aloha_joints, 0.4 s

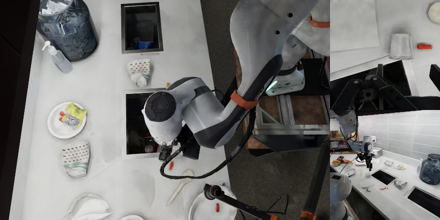R joints 39 13 -2 -130 6 141 45, 413 319 91, -8 3 -100, 25 97 1, 71. Camera 431 499 904, 0 -36 -93, -100 0 0
[0.676, 0.229, -0.041, -2.276, 0.111, 2.465, 0.783, 0.81]

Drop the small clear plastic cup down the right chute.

[0.680, 0.236, -0.043, -2.267, 0.107, 2.457, 0.784, 0.80]
